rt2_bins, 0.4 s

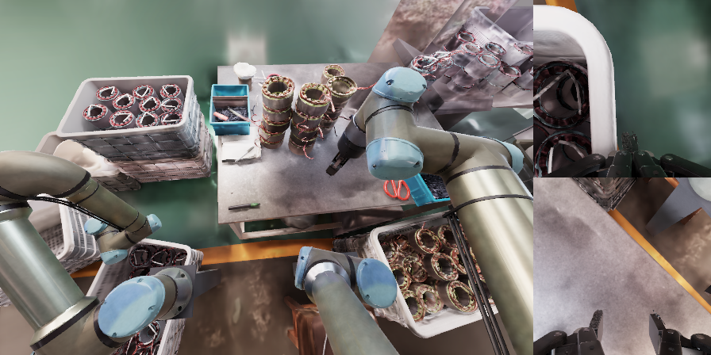R 341 -266 984, 0 -1 -100, -71 70 -1, 48. L 248 629 441, 1 1 -100, 97 -23 1, 0. Camera 73 7 1496, 42 -8 -90, -7 -100 5

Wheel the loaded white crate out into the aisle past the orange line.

0 128 128 128 128 128 128 114 122 131 128 127 127 132 255
